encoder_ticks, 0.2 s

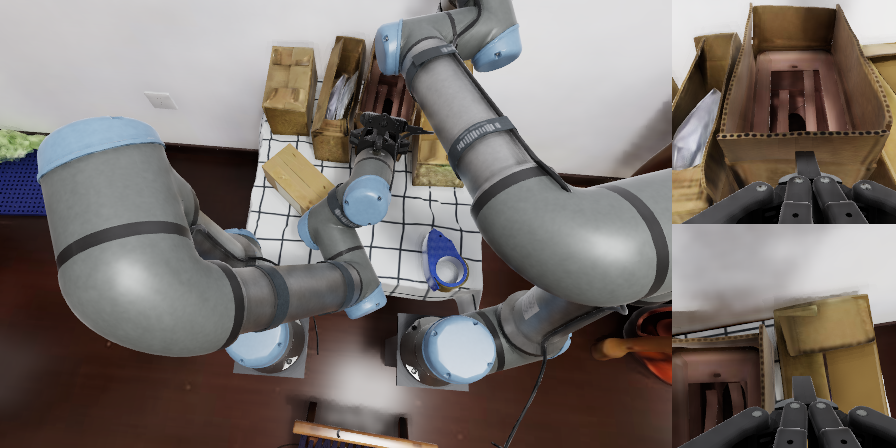R joints -72 -101 -96 -56 82 25, 647 -156 259, 32 -5 -95, -16 -99 0, 0. L joints 27 -94 148 -186 -46 -38, 463 -33 200, 83 -12 -55, -14 -99 -1, 1. Camera -32 36 966, 32 2 -95, 7 -100 0
1229,904,954,1409,2978,2333,0,2352,984,3733,-66,1520,1610,1

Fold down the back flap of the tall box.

1282,855,973,1509,2918,2368,0,2352,984,3733,-66,1520,1610,0
